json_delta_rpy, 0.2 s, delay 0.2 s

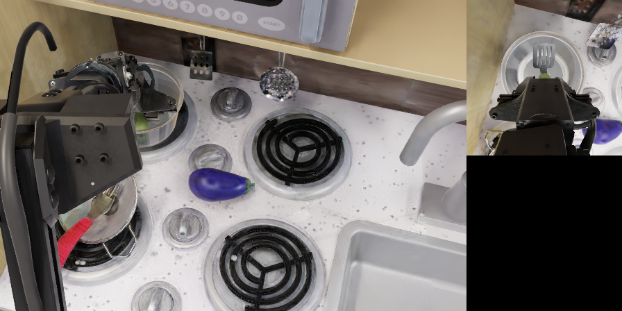R 421 129 61, 45 9 -89, 22 -98 2, 27. Camera 3 -97 648, 54 14 -83, 25 -97 0

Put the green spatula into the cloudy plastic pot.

{"arm": {"position": {"x": -28.3, "y": -10.8, "z": 32.4}, "rotation": {"roll": -0.1, "pitch": 0.3, "yaw": 0.0}, "grip": 0.47}}
